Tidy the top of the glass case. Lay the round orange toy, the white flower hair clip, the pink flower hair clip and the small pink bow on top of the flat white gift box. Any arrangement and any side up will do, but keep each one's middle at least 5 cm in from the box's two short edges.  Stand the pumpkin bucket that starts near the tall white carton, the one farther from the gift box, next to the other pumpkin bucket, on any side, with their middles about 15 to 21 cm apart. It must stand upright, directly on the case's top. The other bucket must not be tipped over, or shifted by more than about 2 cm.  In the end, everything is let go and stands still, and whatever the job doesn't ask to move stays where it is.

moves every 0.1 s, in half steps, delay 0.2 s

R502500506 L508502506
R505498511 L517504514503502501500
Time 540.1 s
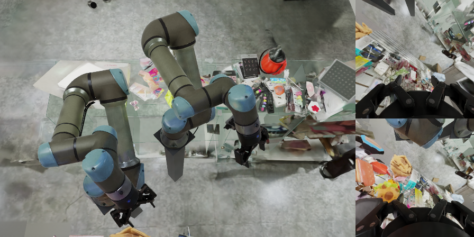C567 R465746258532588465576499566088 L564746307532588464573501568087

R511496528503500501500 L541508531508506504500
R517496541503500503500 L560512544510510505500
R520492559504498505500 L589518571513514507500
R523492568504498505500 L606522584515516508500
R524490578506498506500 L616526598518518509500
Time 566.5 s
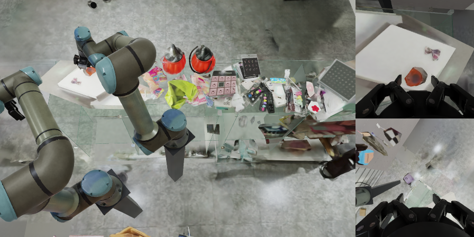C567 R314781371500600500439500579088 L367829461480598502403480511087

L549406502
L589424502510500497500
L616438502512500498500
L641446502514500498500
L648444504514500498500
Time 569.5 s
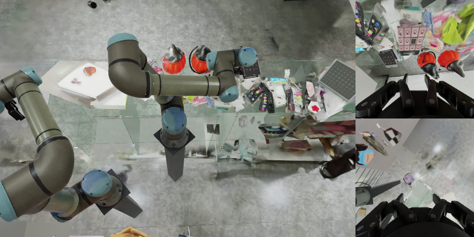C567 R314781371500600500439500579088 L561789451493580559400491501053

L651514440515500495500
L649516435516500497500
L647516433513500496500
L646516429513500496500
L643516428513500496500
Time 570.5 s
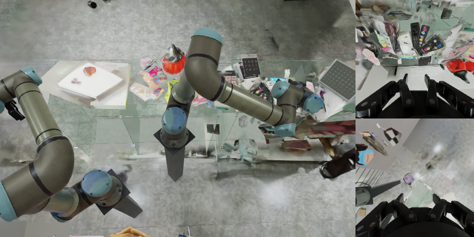C567 R314781371500600500439500579088 L629796421498565576400496500053

L641524429514500498500
L624532455514500498500
L606536477514500498500
L574546517510500497500
L554550538
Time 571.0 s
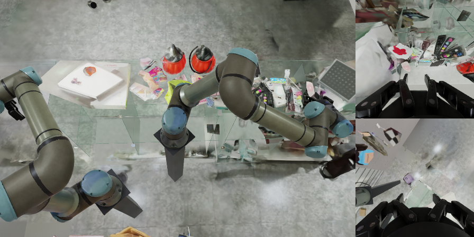C567 R314781371500600500439500579088 L663803406500555583400499500053

L525542547
L512528538
L500512521
L499506511
hold
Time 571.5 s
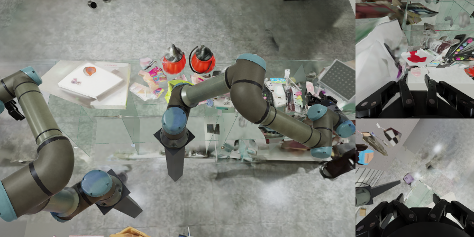C567 R314781371500600500439500579088 L670810413500554584400500500053

hold
L499502504500504500500
L500504508500508500500
L500506519501516502500
L500506527500520500500
L499512538500518500500
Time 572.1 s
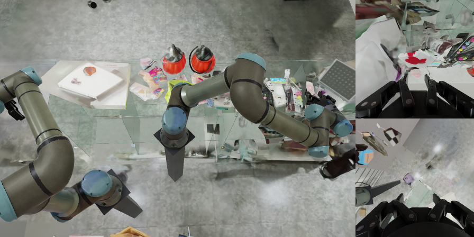C567 R314781371500600500439500579088 L670812415503554584400500503053

L500516542500510500500
L503516537
L503518530
L502512518
L499508511
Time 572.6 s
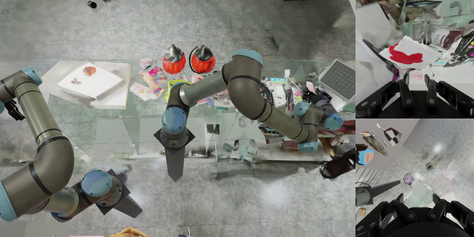C567 R314781371500600500439500579088 L670815423510554584401499513053

L499502504500500500460
L499502504500500500460
L501500502500500500460
L500500500500500500461
L500500500500500500461
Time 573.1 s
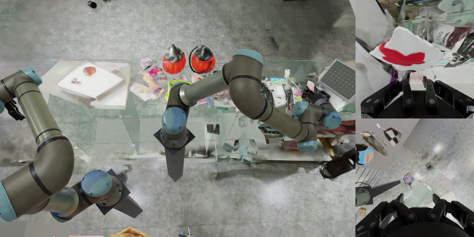C567 R314781371500600500439500579088 L670816425510554584401500513039

L500500500500500500461
L498494488
L497486478
L495472458
L494460447
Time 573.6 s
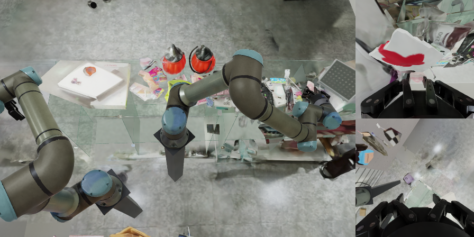C567 R314781371500600500439500579088 L670816424510554584401499513038

L494462447
L497468457
L499482477
L501490489
hold
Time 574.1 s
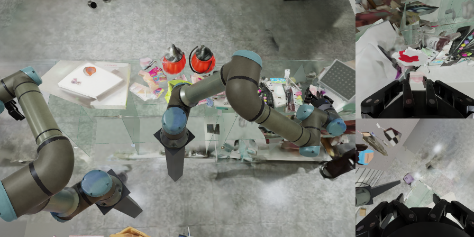C567 R314781371500600500439500579088 L669810414510554584401499513038

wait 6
L493492490
L487486479
L461470468500498500490
L438462463
L403454484499486498490
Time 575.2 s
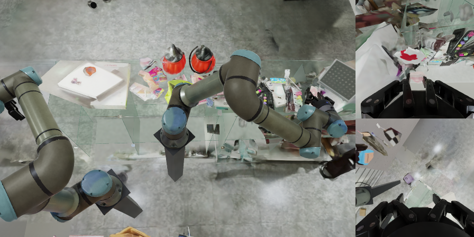C567 R314781371500600500439500579088 L666807410510554584401499512038

L383458507499476498490
L364466542500468500490
L360472561500470500490
L357478578500470500490
L357478580500470500490
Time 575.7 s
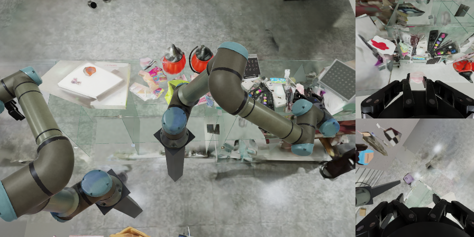C567 R314781371500600500439500579088 L643798412498554584400500497038

L355480581500470500490
L357480580500470500490
L355480579500470500490
L357482578501470502490
L353482573500470500490
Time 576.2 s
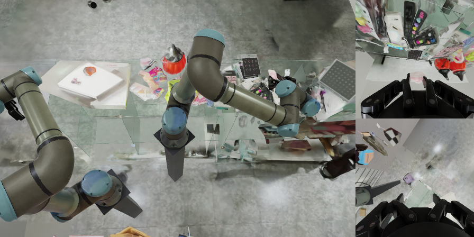C567 R314781371500600500439500579088 L610793430478554581404500474038

L352484569500470500490
L348484564500468500490
L348486562501468502490
L346486557500468500490
L344488551500470500490
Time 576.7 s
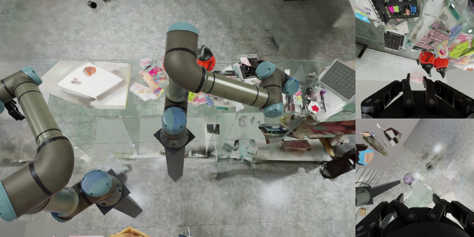C567 R314781371500600500439500579088 L576789446459554573413500451038

L342490543500468500490
L341490541500468500490
L339492536500468500490
L340494531500468500490
L337496522501468502490
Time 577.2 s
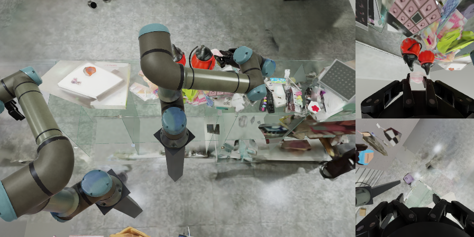C567 R314781371500600500439500579088 L540786457442554561428500431038

L336496520500468500490
L336498511500470500490
L337500509500470500490
L336502505499472503490
L335504503499474503490
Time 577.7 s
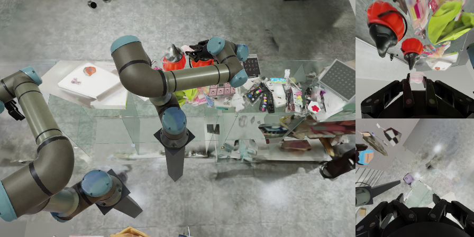C567 R314781371500600500439500579088 L503785461429554544448501415038

L337508501500474500490
L336512499500474500490
L338518496500472500490
L337522494499472503490
L340528489500468500490
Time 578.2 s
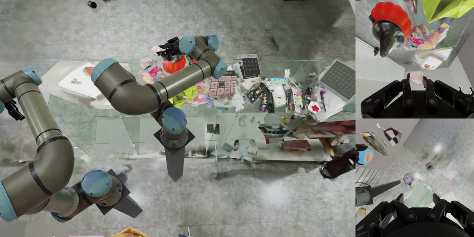C567 R314781371500600500439500579088 L465786462421554528467500406038

L339534487498468501490
L343544482500464500490
L345552479499464503490
L351564473499464503490
L354570470498466501490
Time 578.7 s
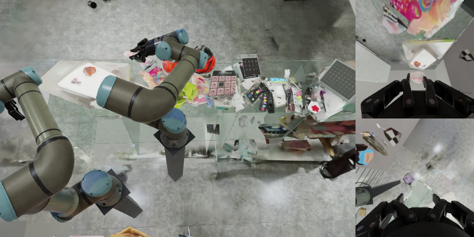C567 R314781371500600500439500579088 L425795459416555504496501400038

L360576466498468501490
L359576464498468501490
L382578472498474501490
L405578477500478500490
L448578487500488500490
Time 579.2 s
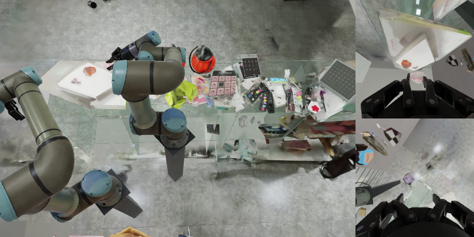C567 R314781371500600500439500579088 L396810452417554484519500402038

L474576491
L495564497
L497552497
L499536498
L499530496
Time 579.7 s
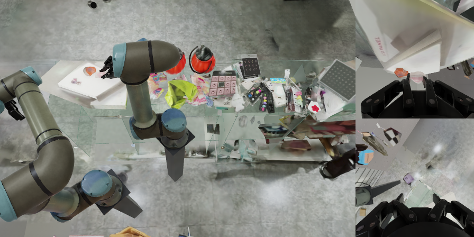C567 R314781371500600500439500579088 L386826451419554478527501404038

L499518498
L501512497
L499506498498500501518
L499504498498500501519
L499502498498500501519
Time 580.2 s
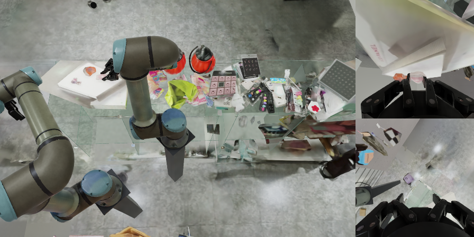C567 R314781371500600500439500579088 L386831450419554478527501404038

L499502498500500500514
hold
hold
hold
hold
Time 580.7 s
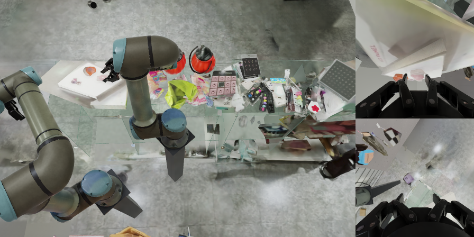C567 R314781371500600500439500579088 L386831450419554478527501404056

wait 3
L503488501
L507478502
L518446505
L526424509500500500500
L551400516497508499500
L569394520497514497500
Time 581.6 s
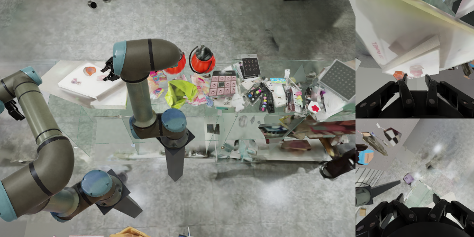C567 R314781371500600500439500579088 L388826450419554477527500404056

L605400526496530493500
L622412529495538489500
L640424532491550486500
L642424531491552486500
L649434527491558486500
